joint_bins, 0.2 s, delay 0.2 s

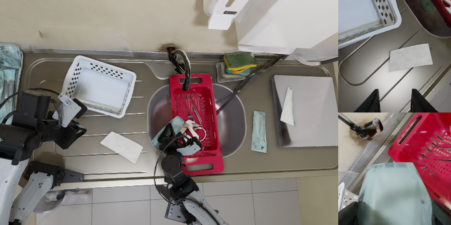R joints 50 73 20 26 37 63, 284 -94 111, 92 15 -36, -14 -73 -67, 70. L joints 4 57 66 -80 27 17, 185 213 215, 32 -43 -85, -35 -88 31, 32. Camera 134 49 979, 23 -12 -97, 27 -94 18

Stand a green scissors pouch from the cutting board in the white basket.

146 147 135 147 140 129 167 125 125 123 130 130 127 82
